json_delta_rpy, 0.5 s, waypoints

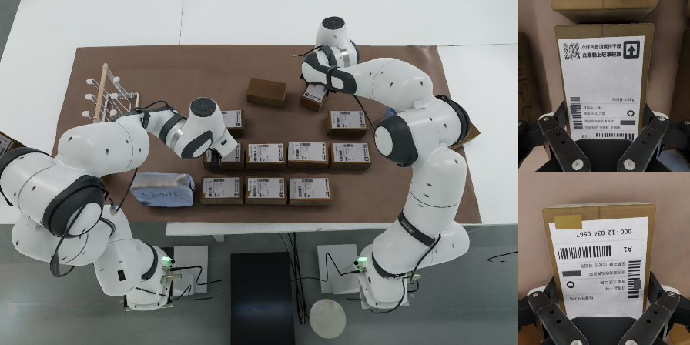R 652 -220 32, 0 -1 -100, -49 -87 1, 88. L 371 164 33, 3 0 -100, -100 3 -3, 85. Camera -140 10 1135, 37 1 -93, -1 -100 -1

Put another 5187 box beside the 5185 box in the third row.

{"right": {"position": {"x": -1.4, "y": 3.6, "z": 24.9}, "rotation": {"roll": 0.5, "pitch": -0.1, "yaw": 2.0}, "grip": 0.50}, "left": {"position": {"x": -3.4, "y": 1.2, "z": 30.8}, "grip": 1.00}}
